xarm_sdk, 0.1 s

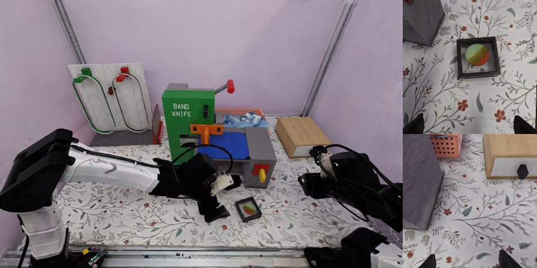R 213 -342 131, 76 8 -64, 10 -99 0, 61. L 164 -55 78, 15 -65 -75, -98 -21 -1, 91. Camera -174 6 647, 77 1 -64, 0 -100 -1
right.set_servo_cartesian([212.6, -342.5, 131.0, -179.7, -50.2, 5.5])
right.set_gripper_position(547)
left.set_servo_cartesian([164.0, -55.0, 77.7, -179.1, -41.5, -78.4])
left.set_gripper_position(819)

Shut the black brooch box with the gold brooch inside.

right.set_servo_cartesian([212.6, -344.3, 131.0, -179.7, -50.2, 4.6])
right.set_gripper_position(542)
left.set_servo_cartesian([162.6, -70.6, 73.5, -178.7, -41.0, -78.2])
left.set_gripper_position(816)
